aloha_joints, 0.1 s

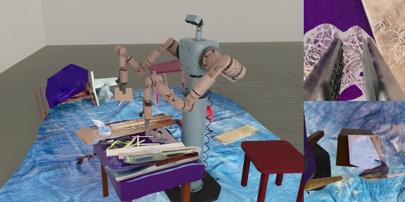R joints -52 64 90 -104 32 138 8, 435 -421 186, 5 0 -100, 1 -100 0, 82. L joints -122 -109 157 -79 -25 102 -61, 377 16 63, 0 -11 -99, -23 -97 11, 15. Camera 942 1679 882, -32 -88 -34, -94 34 0
[-2.126, -1.905, 2.738, -1.383, -0.440, 1.774, -1.065, 0.18, -0.914, 1.121, 1.579, -1.815, 0.552, 2.400, 0.142, 1.00]

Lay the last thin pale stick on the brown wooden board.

[-2.169, -1.856, 2.727, -1.362, -0.465, 1.826, -0.852, 0.17, -0.914, 1.121, 1.579, -1.815, 0.552, 2.400, 0.142, 1.00]
